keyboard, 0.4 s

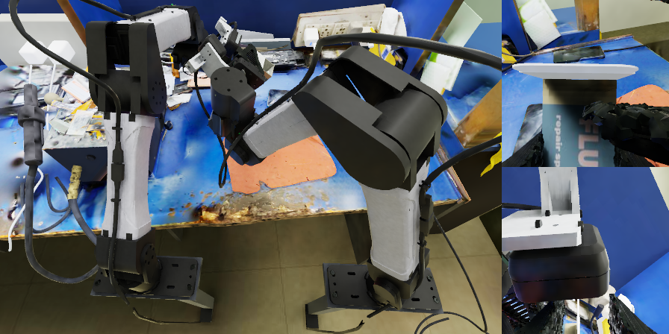R -18 338 497, 22 -11 97, 64 -73 -23, 32. L 1 408 518, 96 22 -18, -20 9 -98, 37. Camera 562, -2 85 53, 100 3 0

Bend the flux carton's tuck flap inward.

L> x3
